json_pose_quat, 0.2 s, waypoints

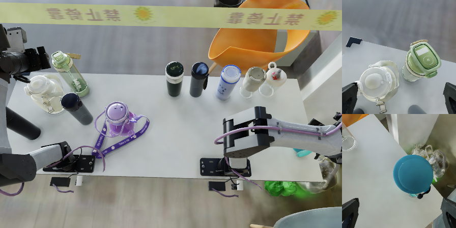R 78 -598 232, 54 -37 -76, -59 -81 -3, 88. L 289 382 328, 67 16 -72, 24 -97 0, 90. Camera -177 -99 926, 42 1 -91, 3 -100 0
{"right": {"position": [0.078, -0.598, 0.232], "rotation": [0.095, 0.891, -0.296, 0.332], "gripper": 0.088}, "left": {"position": [0.289, 0.382, 0.328], "rotation": [0.044, -0.921, -0.113, -0.371], "gripper": 0.090}}

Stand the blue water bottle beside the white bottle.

{"right": {"position": [0.072, -0.610, 0.220], "rotation": [0.116, 0.878, -0.342, 0.314], "gripper": 0.090}}
